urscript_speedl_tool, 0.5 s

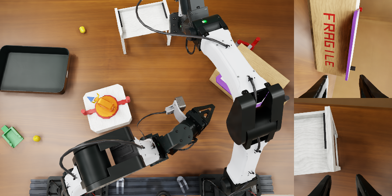R 110 720 499, -11 77 63, 99 4 13, 30. L 203 788 208, 74 20 64, 10 -98 19, 37. Camera 903, 0 95 30, 100 0 0

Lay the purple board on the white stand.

speedl(in_tool([0.026, -0.015, 0.008, 0.04, 0.10, -0.08]), a=5) # right
rq_move(176) # right
speedl(in_tool([-0.021, -0.001, 0.034, -0.21, 0.03, 0.03]), a=5) # left
rq_move(159) # left
